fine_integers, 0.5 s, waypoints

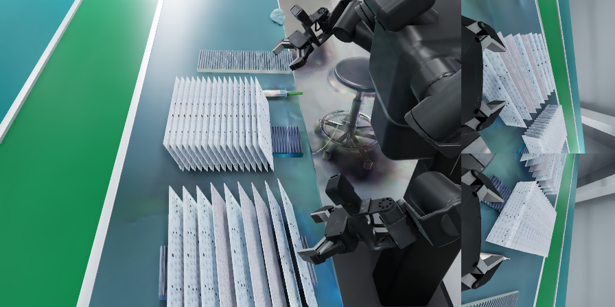R 251 -422 194, 75 34 -57, 40 -92 -1, 107. L 263 312 195, 72 -30 -62, -38 -92 0, 101. Camera 431 902 983, -1 -74 -67, -100 1 0
25064,-42152,19380,-25686,-5285,-13297,10660,26274,31183,19483,26373,-5250,12727,10073

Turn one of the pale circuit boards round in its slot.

25064,-42152,19380,-25686,-5285,-13297,10660,27844,30019,18826,26380,-9341,9115,7831
